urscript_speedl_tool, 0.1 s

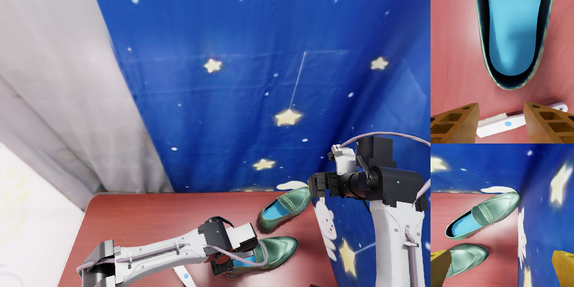R 324 575 320, 1 87 49, 100 -3 3, 94. L -1 775 176, 3 99 10, 27 9 -96, 41. Camera 900, -2 77 64, 100 3 0

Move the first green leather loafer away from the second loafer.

speedl(in_tool([0.000, 0.000, 0.000, 0.00, 0.00, 0.00]), a=5) # right
rq_move(0) # right
speedl(in_tool([0.143, -0.021, 0.040, 0.01, -0.01, -0.09]), a=5) # left
rq_move(147) # left
